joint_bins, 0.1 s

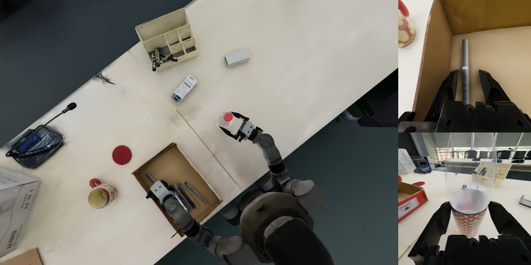R joints -11 3 -11 -24 -7 31 32, 349 -113 111, 92 36 -14, 36 -93 0, 64. L joints -19 33 12 -16 -17 80 -2, 313 284 16, 62 19 -76, 5 -98 -20, 37. Camera 345 27 901, 4 -3 -100, -62 -79 0

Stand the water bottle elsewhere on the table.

126 127 124 117 129 141 128 70 128 128 127 131 129 127 128 113
